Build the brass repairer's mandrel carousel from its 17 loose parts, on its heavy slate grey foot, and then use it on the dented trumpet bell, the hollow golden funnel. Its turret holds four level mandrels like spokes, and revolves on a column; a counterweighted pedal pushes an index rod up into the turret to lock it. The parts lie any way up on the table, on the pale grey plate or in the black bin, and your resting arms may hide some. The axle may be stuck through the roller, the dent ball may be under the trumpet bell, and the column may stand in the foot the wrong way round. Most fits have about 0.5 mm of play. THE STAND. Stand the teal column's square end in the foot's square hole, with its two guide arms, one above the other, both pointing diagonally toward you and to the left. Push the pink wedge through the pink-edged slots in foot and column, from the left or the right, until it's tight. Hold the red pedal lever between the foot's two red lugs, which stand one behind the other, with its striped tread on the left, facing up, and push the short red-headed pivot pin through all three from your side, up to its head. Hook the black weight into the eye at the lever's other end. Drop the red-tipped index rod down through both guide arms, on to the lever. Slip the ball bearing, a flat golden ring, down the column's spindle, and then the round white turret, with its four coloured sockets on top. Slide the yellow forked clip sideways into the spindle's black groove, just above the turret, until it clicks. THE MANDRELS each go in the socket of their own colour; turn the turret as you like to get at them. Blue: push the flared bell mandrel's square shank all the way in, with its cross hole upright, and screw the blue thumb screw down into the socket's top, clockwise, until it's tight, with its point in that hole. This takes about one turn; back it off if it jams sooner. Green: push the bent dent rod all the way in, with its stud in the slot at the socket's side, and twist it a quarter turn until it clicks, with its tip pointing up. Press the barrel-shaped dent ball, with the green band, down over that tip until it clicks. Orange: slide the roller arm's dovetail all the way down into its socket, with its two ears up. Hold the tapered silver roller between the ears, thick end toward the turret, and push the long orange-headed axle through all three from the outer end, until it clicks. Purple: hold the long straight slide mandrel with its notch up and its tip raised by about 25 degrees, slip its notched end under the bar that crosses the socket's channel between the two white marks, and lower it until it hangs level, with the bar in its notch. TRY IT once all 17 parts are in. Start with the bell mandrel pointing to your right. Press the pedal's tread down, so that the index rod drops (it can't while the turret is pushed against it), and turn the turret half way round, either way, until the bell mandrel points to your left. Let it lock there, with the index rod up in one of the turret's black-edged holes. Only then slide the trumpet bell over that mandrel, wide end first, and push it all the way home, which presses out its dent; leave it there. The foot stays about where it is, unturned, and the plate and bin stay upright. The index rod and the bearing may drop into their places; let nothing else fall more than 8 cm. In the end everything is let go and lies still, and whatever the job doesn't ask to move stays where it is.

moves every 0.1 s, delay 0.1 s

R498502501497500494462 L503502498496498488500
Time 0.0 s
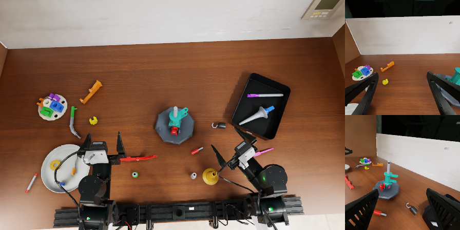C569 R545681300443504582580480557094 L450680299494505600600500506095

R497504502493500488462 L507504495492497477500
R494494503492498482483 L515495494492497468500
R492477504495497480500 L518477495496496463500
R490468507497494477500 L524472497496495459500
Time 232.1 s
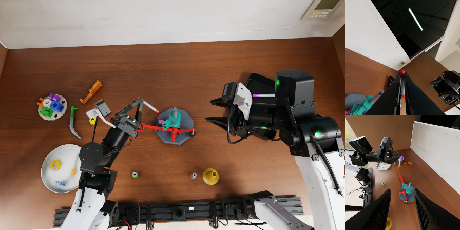C569 R527634301416544531534497594046 L482643313549480585537416459007

R527435463522519493500 L487487506490496477494
R523431476526521498500 L491489506493497482494
R518429486528522503500 L494491506494498486494
R497457512518517505500 L497495505496499491494
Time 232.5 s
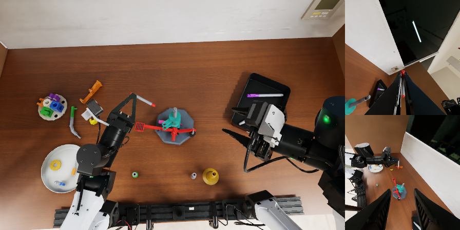C569 R533611289423535553546472584046 L478638314541476588518407467007

R480491535505514506500 L498499504497499495494
R466530544492510502500 L499502504498500498494
R457557543484507497500 L500502503
R456565528482503494500 L501503503
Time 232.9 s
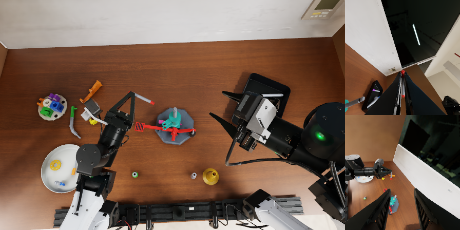C569 R523608297424525560552467579046 L477636314538476589512406469007

R459560514485500494500 L500502503
R464547508489499495500 L500502503
R467534506494499497500 L500502503
R470524510497500499500 L500501502
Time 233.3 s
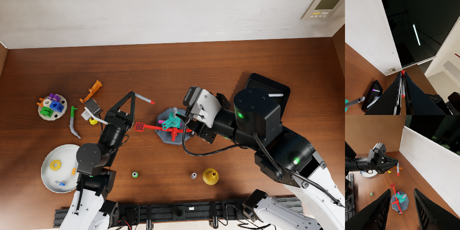C569 R507629303425541552547478585046 L478637315538476589512406469007

R472521512498500499500
R477519511498501499500
R480519508498500498500
R489511503
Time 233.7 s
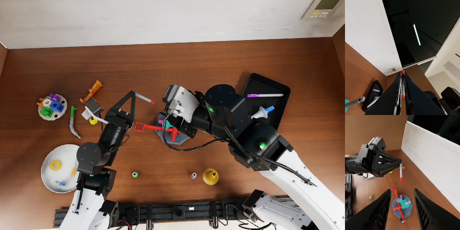C569 R498638308425544549546480587046 L478637315538476589512406470007

R495503500
R498497498
R498495497
R498496497
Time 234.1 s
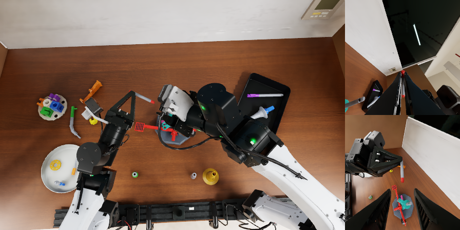C569 R496641309426546549545481587046 L478637315538476589512406470007

R499496498
R501496499
R501496500
R501496499
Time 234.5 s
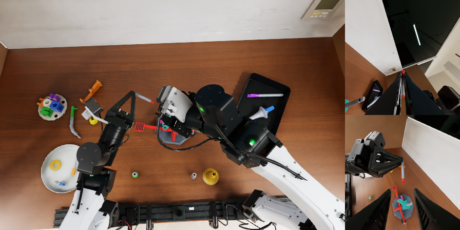C569 R496641309426546549546480587046 L478637315538476589512406470007

R500496499
R500496499
R501496499
R501497499
R501497499
R500498499
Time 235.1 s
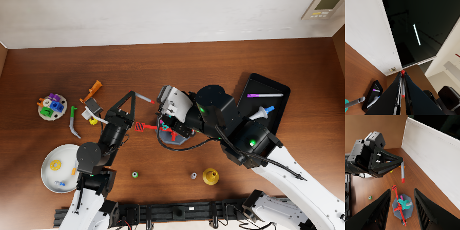C569 R496640309426546549546480587046 L478637315538476589512406470007

hold
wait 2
R495501505501499499500
R491502510502498499500
R486506512502498498500
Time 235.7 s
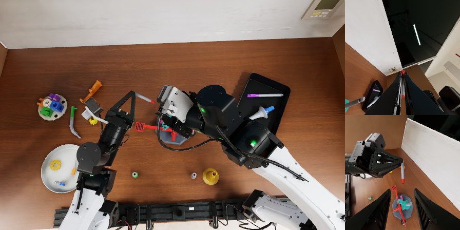C569 R495640309426545550546480587046 L478637315538476589513406470007

R484509513
R485507511
R487504509
R490501507
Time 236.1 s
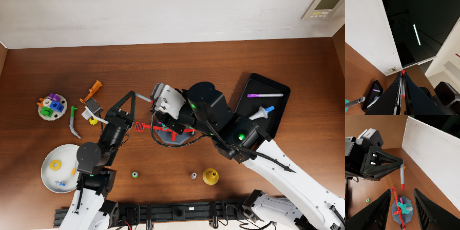C569 R491643312426546549545480587046 L478637315538476589513406470007

R491501507
R491501508
R491502508
R491503508
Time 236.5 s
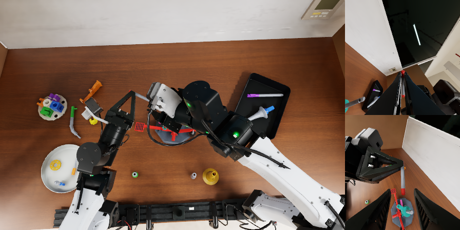C569 R489644313425546549544479587046 L478637315538476589513406470007

R492502507
R494501506
R495499505
R496498504
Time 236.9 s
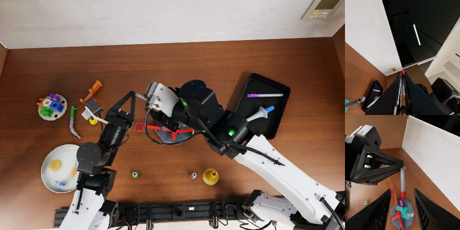C569 R488645314426546549544479587046 L478637315538476589513406470007

R496498504
R496499504
R496499504
R497500503
R499500502
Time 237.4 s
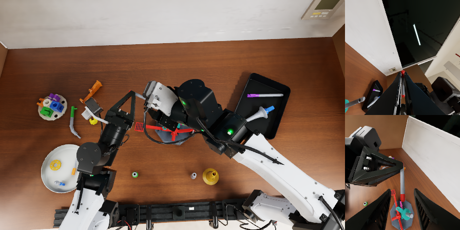C569 R487645314426546549544479587046 L478637315538476589513406470007

hold
R500499501500500500460
R500499501500500500460
R500500500499500500478
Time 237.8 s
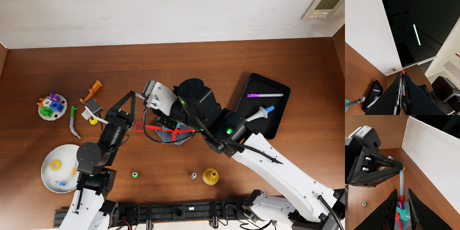C569 R487645315426545549544478587015 L478637315538476589513406470007

R501501501499500500493
R501501501499500500493
R501501501499500500493
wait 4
L500501500499500500514
L500501500500500500511
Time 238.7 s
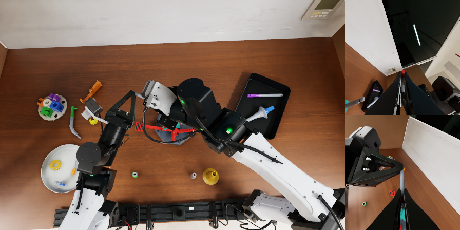C569 R487645315426546549543478587007 L477637315538476589513406470008

L500500500500500500508
hold
R500499498
R500498498
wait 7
R514511495501501488494 L498511491497501503500
R528523490501501475494 L496523482493502505500
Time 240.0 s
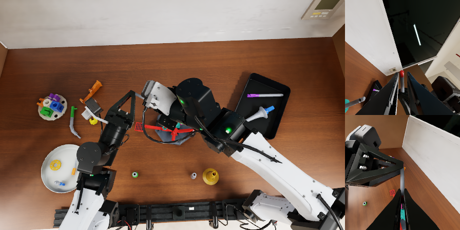C569 R487646314426548548543479588007 L478637315538478590513405471018

R533525494506499467494 L492526476494502512500
R531526501510497463494 L488522475498500518500
R523523507514493462494 L485519491497500528540
R519525510514490460494 L484514506495500536540
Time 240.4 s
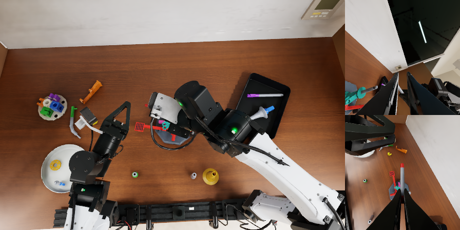C569 R498654310445570546533468589007 L473642308539488591525406477028

R517526511514487459494 L482503514496503540525
R515525513513484459493 L484493515498508543507
R513521513513481459493 L483494513499513543500
R511519513512479459493 L482496513499517543500
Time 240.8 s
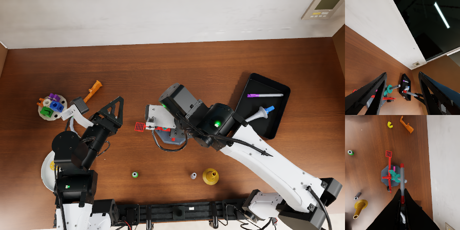C569 R504661311471584546505453588007 L465645313537515592559420489063

R508516513511478459493 L480496511500521541500
R507515514510477459493 L480495511502525539500
R503513514509475460493 L480498512504528535500
R502511514508474460493 L481497511507531531500
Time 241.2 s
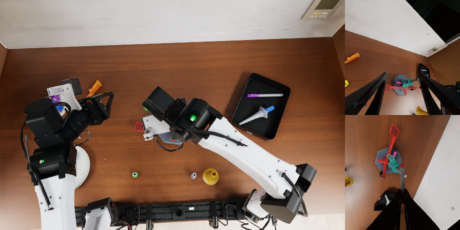C569 R506666313494587549468452582007 L455647318540540582583445486063

R498508514508473460493 L484502512509534526500
R495507514507472459493 L485506513511535522500
R490506514507472460493 L489512515514537518500
R486506514507472461493 L492517517516538514500
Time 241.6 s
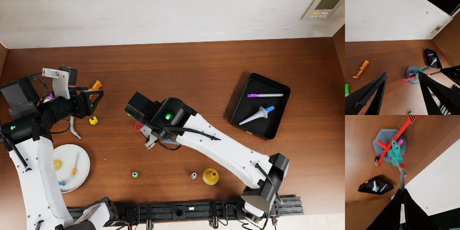C569 R504668316513584553433467567007 L447650322552551568585465461063

R478510513507474467493 L502529521517538509500
R472514511507476471493 L509540524518538505500
R480524507504483476493 L524552518513536500500
R489531505503488481493 L535558514510533496500
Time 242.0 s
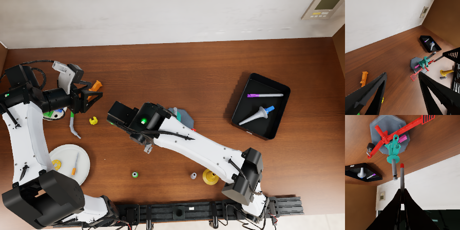C569 R496671318521576561413486547008 L444663329569551551568476431063

R498529504502493486493 L547556504506530494500
R506528501500495487493 L551554495502525492500
R507525499500496488493 L549549485498520492500
R507522498500497489493 L546546481494516492500
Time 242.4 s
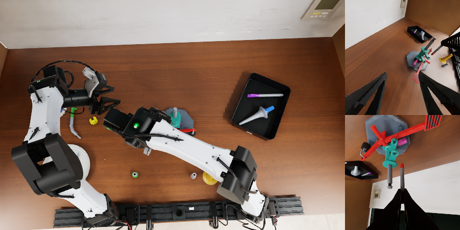C569 R494678319522574564410491542008 L456682331583548529543478413063

R507516498500497490493 L539538479493512494500
R505511499501497491493 L536533479492510494500
R504509499501497492493 L531527477491508495500
R504509499501497492493 L529523476490507496500
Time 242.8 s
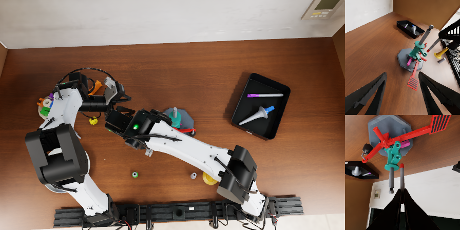C569 R494680319524574563409494541008 L467693327587548515530475408063

R504509499501497492493 L520517481492504496500
R504509499501497492493 L512512486493502496500
R503507500501498494493 L506509489494501496500
R501505500500499496493 L506508490494500497500
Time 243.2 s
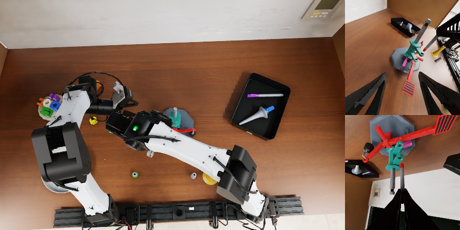C569 R495681319526573564408497540008 L471696324588547510526472407063

R500504500 L505508491494500497500
R500504500 L506508490493500496500
R500503500 L505505493495500497500
L504503495496500497500
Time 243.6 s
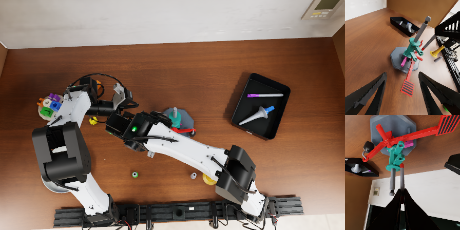C569 R495682319527572564408499539008 L472697323588547509525470408063

L503500497498500498500
L502500499
hold
hold
